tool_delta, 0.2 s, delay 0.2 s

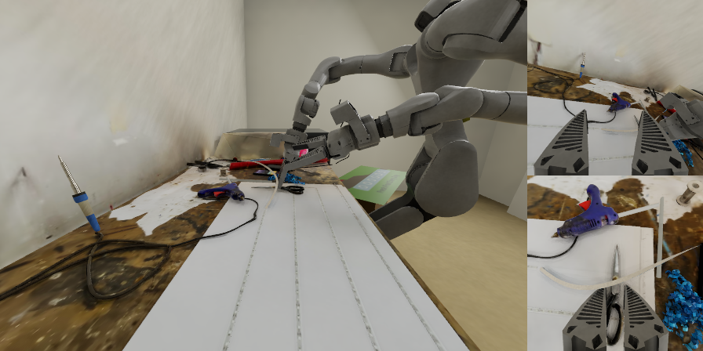R 65 290 861, -30 95 1, 2 0 100, 40. L 90 126 639, -85 37 37, 28 -29 92, 116. Camera 327, 0 28 96, 100 1 0

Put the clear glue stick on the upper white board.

R542523440499505503501 L503506497496495470482
